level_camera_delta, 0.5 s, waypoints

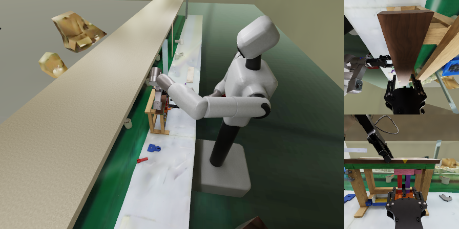R -3 772 891, -99 -1 11, 11 1 99, 59. L -61 666 843, 6 87 49, -99 0 11, 54. Camera 906, 0 71 70, 100 0 0

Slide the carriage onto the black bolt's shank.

R500500500500500500501 L502474485501501499501
